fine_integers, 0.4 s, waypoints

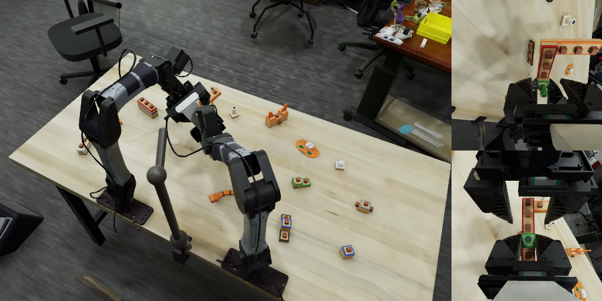R 351 122 158, 67 54 -50, 74 -48 47, 31. L 361 161 185, 33 -33 -88, 74 -49 46, 70. Camera -382 -345 1064, 56 29 -78, 47 -88 0
35078,12232,15810,-21684,-15759,-15389,3097,36081,16094,18476,23687,12293,2015,6959

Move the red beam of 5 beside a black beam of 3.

35006,12205,15660,-21717,-15714,-15313,0,36861,15525,16747,23763,12297,2188,6928
